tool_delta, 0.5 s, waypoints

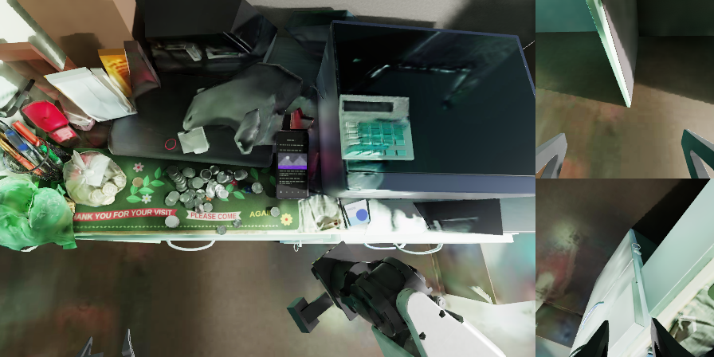R 170 507 -49, 0 100 0, -55 -1 83, 32. L -355 823 -239, -19 62 76, 98 14 13, 89. Base. Camera 590, 10 96 26, 100 -10 0

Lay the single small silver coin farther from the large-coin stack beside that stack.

R500500500500500500501 L500500500500500500499 B518501529
